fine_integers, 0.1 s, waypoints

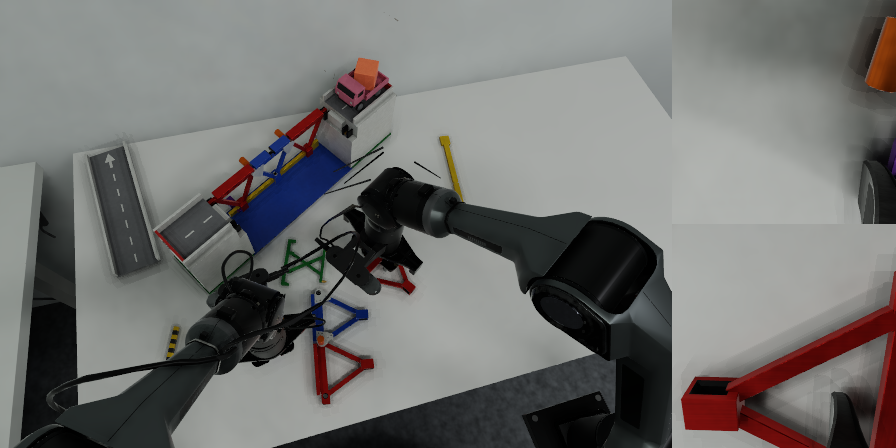R 349 -88 16, -2 -2 -100, 84 54 -3, 36. L 248 117 12, -2 1 -100, 18 -98 -1, 13. Camera 98 54 740, 41 -11 -90, -26 -97 0
34891,-8821,1642,-15004,-27457,382,3593,24773,11726,1185,-31177,-2899,225,1348

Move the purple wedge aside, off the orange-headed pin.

35099,-8709,1444,-15210,-27412,189,3686,24774,11721,1184,-31181,-2931,306,0
